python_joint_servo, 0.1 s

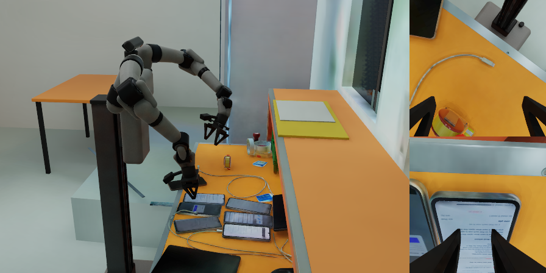R joints -65 70 -100 -109 -75 -23 -29, 287 -259 22, 18 1 -98, -3 100 0, 32. L joints -72 47 -86 -94 10 -24 -70, 329 80 137, -41 -29 -87, -59 81 1, 89. Camera 482 -1755 828, -9 93 -34, 100 10 0
right.servo_j([-1.127, 1.217, -1.739, -1.902, -1.314, -0.395, -0.499])
right.gripper.move(0.032)
left.servo_j([-1.263, 0.816, -1.499, -1.633, 0.178, -0.424, -1.214])
left.gripper.move(0.089)

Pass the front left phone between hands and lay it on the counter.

right.servo_j([-1.114, 1.211, -1.746, -1.917, -1.308, -0.376, -0.527])
